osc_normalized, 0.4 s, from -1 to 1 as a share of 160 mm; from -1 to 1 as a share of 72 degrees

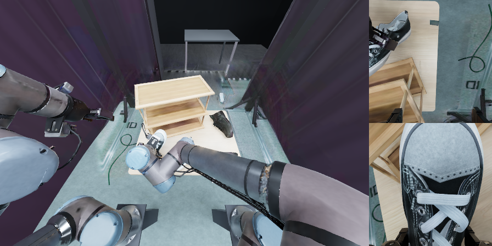R 349 210 146, 47 15 -87, -37 -86 -35, 71. L 372 365 414, 45 0 -89, -1 100 0, 88. Camera 80 8 763, 62 0 -79, 1 -100 0

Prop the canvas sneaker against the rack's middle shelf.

[0.096, -0.118, 0.015, -0.199, -0.110, 0.353, 0.29, 0.000, 0.000, 0.000, 0.000, 0.000, 0.000, -1.00]
